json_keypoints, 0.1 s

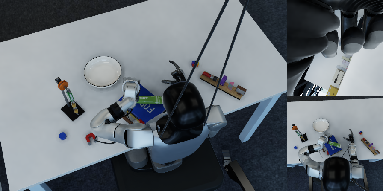R 368 -100 69, 51 84 19, 79 -54 29, 84, tips -30 46 135, -27 149 126, -32 75 77, -47 78 73, -57 80 60. L 279 74 112, -21 -15 -97, 94 -30 -16, 69, tips 7 57 136, 5 142 130, 14 82 77, 29 84 75, 42 84 66. Camera -418 243 1305, 49 -14 -86, -28 -96 0
{"right": {"points": [307.1, -201.2, 46.1, 326.5, -72.1, 53.7, 408.9, -128.2, 83.4], "thumb": [-30.5, 45.9, 135.3], "index": [-27.0, 149.5, 126.0], "middle": [-32.5, 75.1, 77.3], "ring": [-47.2, 77.9, 73.0], "little": [-56.9, 80.5, 59.7]}, "left": {"points": [304.9, 91.8, 228.3, 321.3, 60.9, 105.2, 237.5, 87.2, 119.6], "thumb": [6.9, 56.8, 135.7], "index": [4.6, 141.6, 129.7], "middle": [14.0, 81.8, 76.6], "ring": [29.1, 83.9, 74.7], "little": [42.4, 84.4, 66.2]}}

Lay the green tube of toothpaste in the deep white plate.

{"left": {"points": [307.9, 92.6, 223.2, 325.5, 65.0, 99.8, 243.0, 89.4, 113.3], "index": [4.6, 141.7, 129.7]}}
